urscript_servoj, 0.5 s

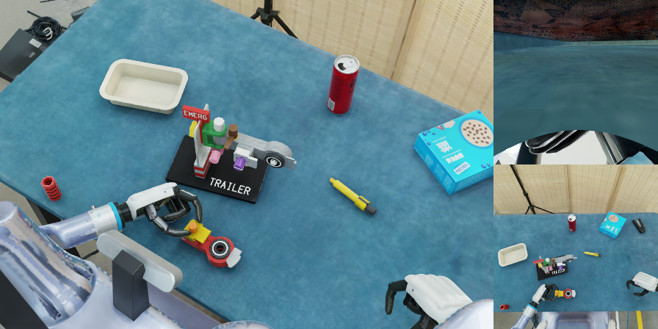R joints 42 -64 -24 -57 -119 78 57, 300 -316 130, -55 53 -65, 74 67 -7, 29, tips -23 94 113, -43 116 138, -31 76 72, -48 78 65, -63 79 55. L joints 0 -113 -22 -62 -51 -52 -235, 287 96 57, -1 -100 0, 100 -1 2, 27, tips 9 94 114, 31 116 139, 28 79 84, 44 75 72, 59 76 62. Camera -125 -304 1135, 46 31 -83, 55 -83 0
servoj([0.7246, -1.1211, -0.4262, -0.9882, -2.0749, 1.3529, 0.9929]) # right
rq_move(186) # right
set_thumb([-0.023, 0.094, 0.113]) # right
set_index([-0.043, 0.116, 0.138]) # right
set_middle([-0.031, 0.076, 0.072]) # right
set_ring([-0.048, 0.078, 0.065]) # right
set_little([-0.063, 0.079, 0.055]) # right
servoj([-0.0004, -1.9794, -0.3874, -1.0843, -0.8931, -0.9152, -4.1011]) # left
rq_move(189) # left
set_thumb([0.009, 0.094, 0.114]) # left
set_index([0.031, 0.116, 0.139]) # left
set_middle([0.028, 0.079, 0.084]) # left
set_ring([0.044, 0.075, 0.072]) # left
set_little([0.059, 0.076, 0.062]) # left

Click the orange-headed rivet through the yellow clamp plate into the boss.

rq_move(171) # right
set_thumb([-0.022, 0.094, 0.112]) # right
set_index([-0.043, 0.115, 0.138]) # right
servoj([0.0386, -1.8689, -0.4096, -1.2803, -0.9212, -0.8363, -4.0468]) # left
rq_move(170) # left
set_thumb([0.009, 0.095, 0.114]) # left
